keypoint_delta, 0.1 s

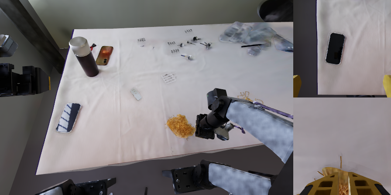R 269 555 149, -1 100 -5, -25 -5 -97, 7. L -303 273 184, -6 90 44, 99 0 13, 93. Camera 584, 5 86 51, 100 -6 0

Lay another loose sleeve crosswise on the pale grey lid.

R515504492501499508505501516 L500500500
